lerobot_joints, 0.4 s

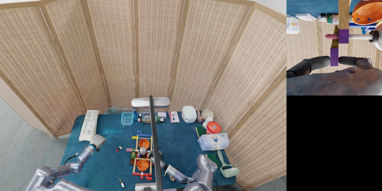R joints 45 -98 -15 -87 -94 86 -122, 364 -90 179, 96 -11 -27, 11 99 0, 13, tips -10 102 112, -23 123 133, -28 81 85, -45 83 78, -63 85 72. L joints -30 -41 -19 -111 64 31 36, 400 328 183, 0 0 -100, 91 -42 0, 24, tips -5 93 119, 14 119 146, 16 84 79, 34 90 74, 51 88 66. Camera -97 30 1247, 69 -3 -72, -4 -100 0
{"right_j1.pos": 45.0, "right_j2.pos": -98.0, "right_j3.pos": -14.9, "right_j4.pos": -87.2, "right_j5.pos": -94.2, "right_j6.pos": 86.3, "right_j7.pos": -121.8, "right_grip.pos": 13, "right_thumb_x.pos": -9.5, "right_thumb_y.pos": 102.1, "right_thumb_z.pos": 111.7, "right_index_x.pos": -23.2, "right_index_y.pos": 123.2, "right_index_z.pos": 132.8, "right_middle_x.pos": -28.2, "right_middle_y.pos": 81.5, "right_middle_z.pos": 85.3, "right_ring_x.pos": -45.1, "right_ring_y.pos": 82.5, "right_ring_z.pos": 77.8, "right_little_x.pos": -63.1, "right_little_y.pos": 85.3, "right_little_z.pos": 72.5, "left_j1.pos": -30.1, "left_j2.pos": -41.0, "left_j3.pos": -18.5, "left_j4.pos": -110.8, "left_j5.pos": 64.4, "left_j6.pos": 31.4, "left_j7.pos": 36.1, "left_grip.pos": 24, "left_thumb_x.pos": -4.9, "left_thumb_y.pos": 92.8, "left_thumb_z.pos": 118.8, "left_index_x.pos": 14.3, "left_index_y.pos": 119.5, "left_index_z.pos": 146.0, "left_middle_x.pos": 16.3, "left_middle_y.pos": 84.2, "left_middle_z.pos": 79.4, "left_ring_x.pos": 34.2, "left_ring_y.pos": 89.6, "left_ring_z.pos": 73.7, "left_little_x.pos": 51.5, "left_little_y.pos": 87.6, "left_little_z.pos": 66.3}

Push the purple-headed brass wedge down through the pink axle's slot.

{"right_j1.pos": 44.6, "right_j2.pos": -99.3, "right_j3.pos": -15.2, "right_j4.pos": -84.9, "right_j5.pos": -94.4, "right_j6.pos": 86.4, "right_j7.pos": -120.7, "right_grip.pos": 0, "right_thumb_x.pos": -9.6, "right_thumb_y.pos": 102.0, "right_thumb_z.pos": 112.0, "right_index_x.pos": -23.2, "right_index_y.pos": 123.0, "right_index_z.pos": 132.7, "right_middle_x.pos": -28.2, "right_middle_y.pos": 81.5, "right_middle_z.pos": 85.3, "right_ring_x.pos": -45.1, "right_ring_y.pos": 82.5, "right_ring_z.pos": 77.8, "right_little_x.pos": -63.2, "right_little_y.pos": 85.3, "right_little_z.pos": 72.5, "left_j1.pos": -30.1, "left_j2.pos": -41.0, "left_j3.pos": -18.5, "left_j4.pos": -110.8, "left_j5.pos": 64.4, "left_j6.pos": 31.4, "left_j7.pos": 36.1, "left_grip.pos": 28, "left_thumb_x.pos": -5.0, "left_thumb_y.pos": 93.0, "left_thumb_z.pos": 118.4, "left_index_x.pos": 14.3, "left_index_y.pos": 118.6, "left_index_z.pos": 145.7, "left_middle_x.pos": 16.3, "left_middle_y.pos": 84.2, "left_middle_z.pos": 79.4, "left_ring_x.pos": 34.1, "left_ring_y.pos": 89.6, "left_ring_z.pos": 73.7, "left_little_x.pos": 51.5, "left_little_y.pos": 87.6, "left_little_z.pos": 66.3}
